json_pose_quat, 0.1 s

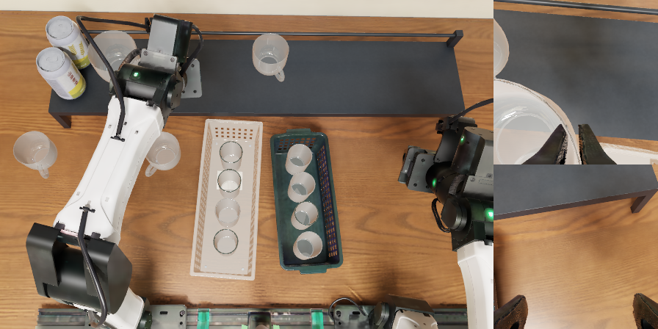R 294 -295 219, 62 -10 -78, -15 -99 0, 70. L 453 169 226, 58 3 -81, 7 -100 2, 10. Camera 45 52 928, 31 -2 -95, 0 -100 3
{"right": {"position": [0.294, -0.295, 0.219], "rotation": [0.026, 0.940, -0.070, 0.333], "gripper": 0.070}, "left": {"position": [0.453, 0.169, 0.226], "rotation": [0.002, -0.951, -0.035, -0.307], "gripper": 0.010}}

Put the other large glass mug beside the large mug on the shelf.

{"right": {"rotation": [0.026, 0.940, -0.070, 0.334]}, "left": {"position": [0.484, 0.149, 0.210], "rotation": [0.005, -0.955, -0.027, -0.294], "gripper": 0.000}}
